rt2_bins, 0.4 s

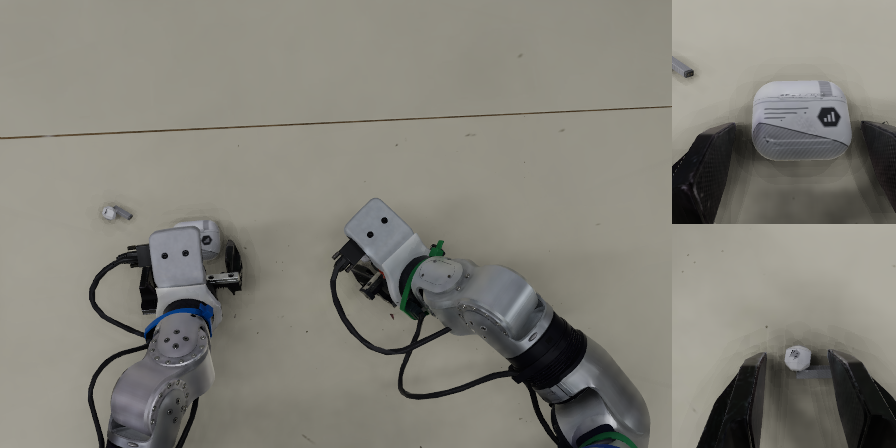R 314 -28 15, 42 43 -80, 71 -70 0, 32. L 331 162 12, 79 3 -62, 4 -100 0, 70. Camera 81 17 940, 28 -1 -96, -4 -100 0

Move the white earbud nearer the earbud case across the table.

0 128 128 128 127 128 128 156 128 127 128 128 128 128 38
